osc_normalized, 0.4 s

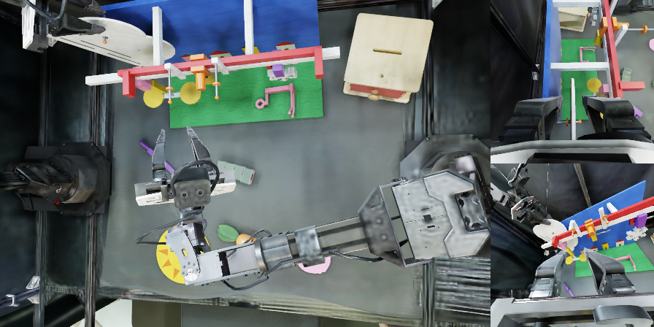R 74 32 344, 95 25 -19, 15 -89 -44, 35. L 271 170 363, -1 -56 -83, -100 -2 2, 24. Camera 1 -209 875, 5 23 -97, 1 -97 -23

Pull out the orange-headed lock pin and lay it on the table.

[0.038, -0.206, -0.016, 0.216, 0.137, -0.048, -0.09, 0.008, 0.129, 0.175, 0.000, 0.000, 0.000, 0.23]
